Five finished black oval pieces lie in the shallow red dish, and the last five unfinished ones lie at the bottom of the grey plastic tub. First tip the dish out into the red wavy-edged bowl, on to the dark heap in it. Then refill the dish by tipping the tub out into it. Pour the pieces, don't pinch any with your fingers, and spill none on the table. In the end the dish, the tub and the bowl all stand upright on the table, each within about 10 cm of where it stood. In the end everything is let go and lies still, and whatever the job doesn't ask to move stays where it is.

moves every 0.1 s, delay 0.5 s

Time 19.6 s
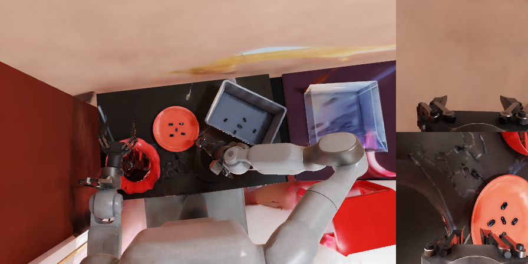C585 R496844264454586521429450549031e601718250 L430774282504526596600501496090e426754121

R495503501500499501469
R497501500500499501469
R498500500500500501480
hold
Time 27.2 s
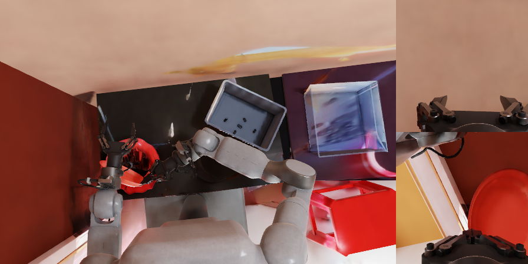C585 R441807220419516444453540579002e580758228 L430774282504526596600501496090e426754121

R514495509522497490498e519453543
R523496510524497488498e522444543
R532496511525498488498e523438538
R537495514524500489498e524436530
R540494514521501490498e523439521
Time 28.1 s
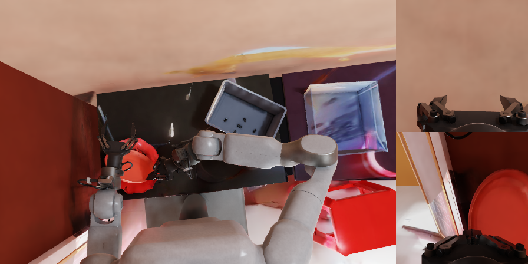C585 R450806226428555458458513590002e590732250 L430774282504526596600501496090e426754121

R502499501
hold
hold
hold
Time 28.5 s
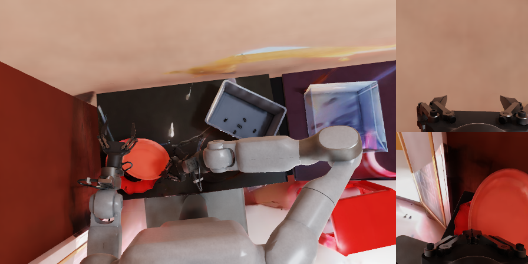C585 R462804230433570474461496592002e597714255 L430774282504526596600501496090e426754121

R513528524507502496498e497500502
R545584575523506486498e490500507
R540571561519505487498e491500507
R559575570523502484498e488500508
R555562571525499486498e488500508
R542542545514501490498e493500505
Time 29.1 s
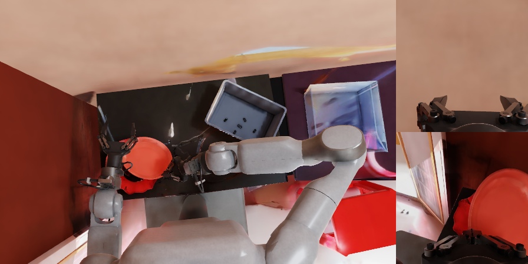C585 R464805232434572478462493592002e598711256 L430774282504526596600501496090e426754121

R508510508503500498498
R498500500
hold
hold
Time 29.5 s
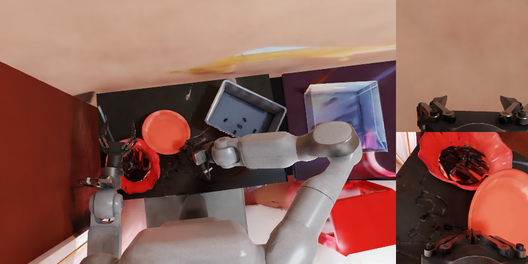C585 R483833261448585508463470588002e594711258 L430774282504526596600501496090e426754121

hold
R503503499504493498498
R506507498507486496498
R506510497508484496498
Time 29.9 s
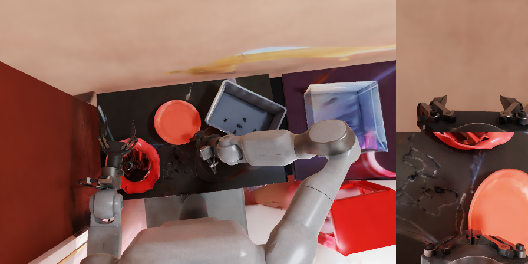C585 R489840268453587514462465586002e593711259 L430774282504526596600501496090e426754121

R505510498509486497498
R505511497508488497498
R505512497507489497498
R504511499506490498498
R503511499505491498498
R502509499504494499498
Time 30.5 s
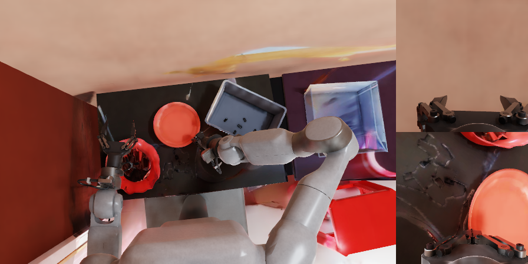C585 R491843267454587515446459574002e590710261 L430774282504526596600501496090e426754121

R500508499503496500498
R501506498501498500522
R501503498500499500522
R500500499500500500518
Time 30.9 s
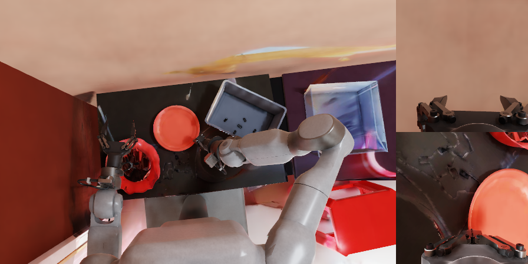C585 R493847267454587517435454560002e587710263 L430774282504526596600501496090e426754121

R500500499500500500505
hold
hold
hold
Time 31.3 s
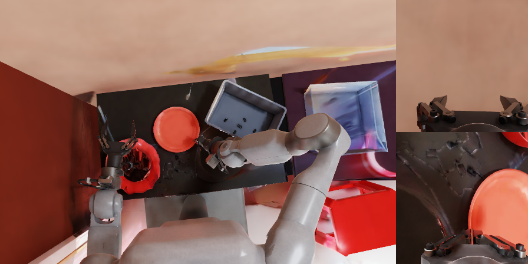C585 R493849267454587518432452556012e585711263 L430774282504526596600501496090e426754121

R504493496
R508485493
R510470500500500500519
R509459508500500499519
R506453515501501500514
R506452515
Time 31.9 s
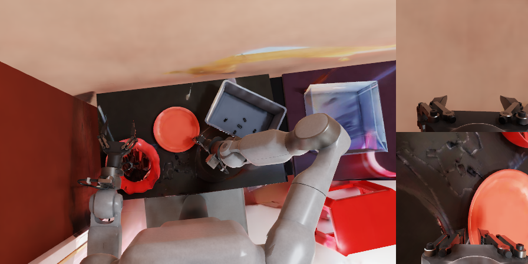C585 R493849266454587517432452555023e586710263 L430774282504526596600501496090e426754121

R507453516
R505451518
R503451520
R503451520
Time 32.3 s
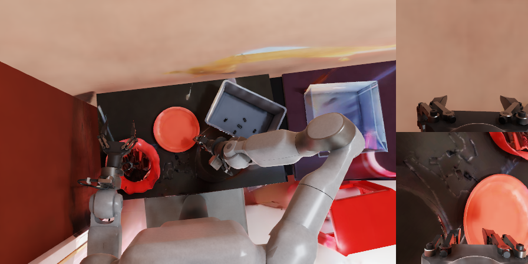C585 R496837266454587517431453555040e591701262 L430774282504526596600501496090e426754121

R501469514
R500487509
hold
hold
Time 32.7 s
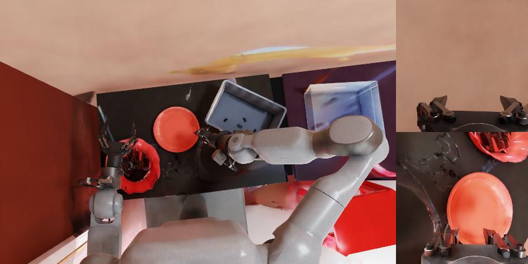C585 R498819271454587517431453556041e598688259 L430774282504526596600501496090e426754121

hold
R503502496497502501500e504502497
R509507488490507504500e513507489
R517513480482514508500e525515478
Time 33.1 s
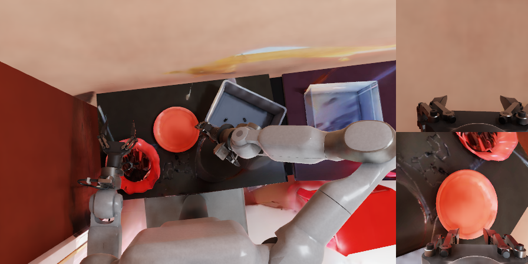C585 R498809275454587518432452555041e602681256 L430774282504526596600501496090e426754121

R525516476476522513500e536521465
R530513477474529517500e542523453
R537508484474534520500e544521443
R543502494476538521500e541516436
R554499507480540520500e536510433
R561497514485539518500e529503435
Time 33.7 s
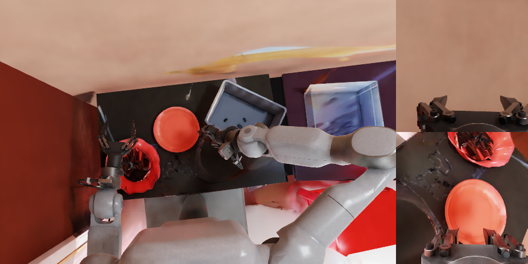C585 R501811269448585508444459572041e609684250 L430774282504526596600501496090e426754121

R566497517490535514500e521498442
R560497514495528510500e514496453
R542499509498518505500e508496470
R520502503499508501500e503498487
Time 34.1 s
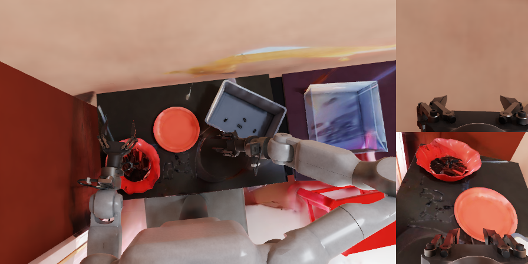C585 R514812263427568509494481598041e624691229 L430774282504526596600501496090e426754121

R505501501
hold
hold
hold
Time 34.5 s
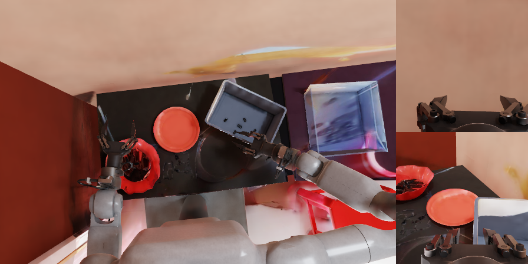C585 R535810269424556534538496592041e632691210 L430774282504526596600501496090e426754121

hold
R501505501
R501512502
R500516500
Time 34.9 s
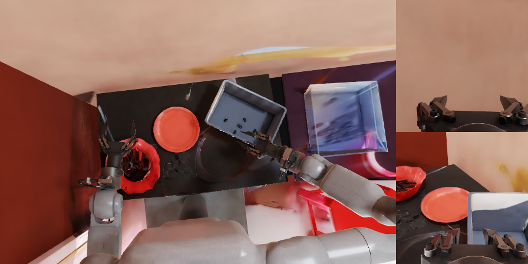C585 R538810270425556537542497591041e633691207 L430774282504526596600501496090e426754121

R499518499
R499517499
R499518499
R499517499
R499516498499498500500
R499512498
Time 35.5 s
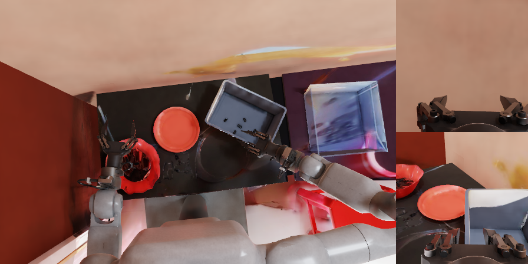C585 R539814271426555538543496590041e631692212 L430774282504526596600501496090e426754121

R499511498
R499506498499500500460
R499503498499500499460
R499501499500500499469
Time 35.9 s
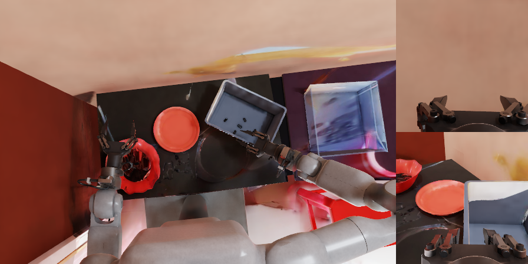C585 R539820271425555537543497590041e629695218 L430774282504526596600501496090e426754121

R499500500500500500489
hold
hold
hold
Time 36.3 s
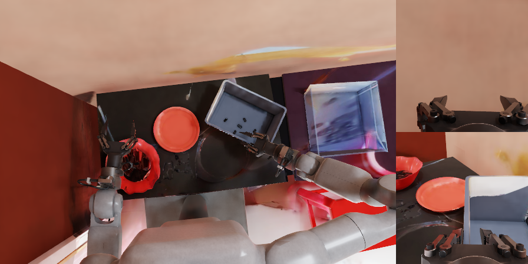C585 R539823271425556536542497591021e628697221 L430774282504526596600501496090e426754121

R498495499
R497489498500501500497
R492478495500506501497e510492475
R487470493501510501497
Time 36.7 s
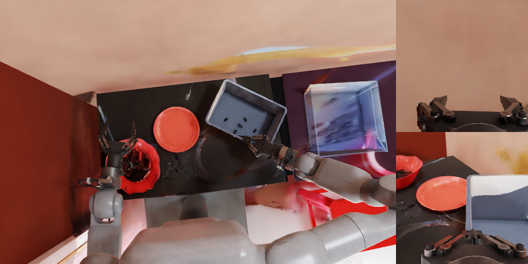C585 R539823271426556536542497591003e628697221 L430774282504526596600501496090e426754121

R483467490501514502497
R481467488500516502497
R486479490500509501497
R492490494
R499498501
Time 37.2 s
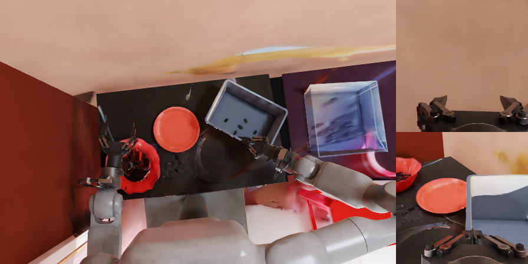C585 R537818269428557540547497588003e630695216 L430774282504526596600501496090e426754121

hold
R499499501
hold
R499498501
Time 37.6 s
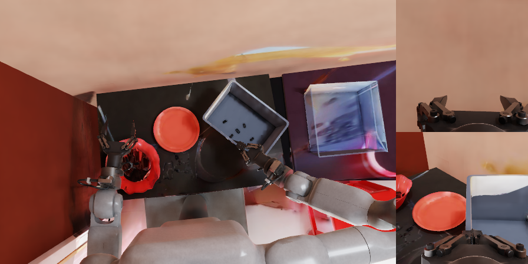C585 R532809266435556551560498580003e632692208 L430774282504526596600501496090e426754121

R498498501
R498498501
R498498501
R498498501
R498498501
R498498501
R499498501
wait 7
R500500500e500500501
R498501500501498499497e500501502
R496501500503496498497e499502503
R494501502505494497497e499503505
R494503502506492496497e498504507
R492503503508490495497e498505508
